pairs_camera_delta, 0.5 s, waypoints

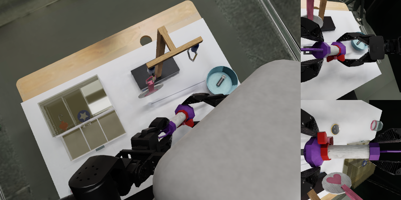R 119 47 915, -85 13 51, -26 -94 -20, 66. L 54 86 813, 46 -30 83, 19 95 24, 37. Camera 1023, 0 -18 -98

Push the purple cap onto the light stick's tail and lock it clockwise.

R: position x=-1 y=+1 z=-1 rotation rx=-0.1 ry=+0.1 rz=-0.1 grip=-35 | L: position x=-2 y=+1 z=-3 rotation rx=+0.2 ry=-0.1 rz=+0.2 grip=-37
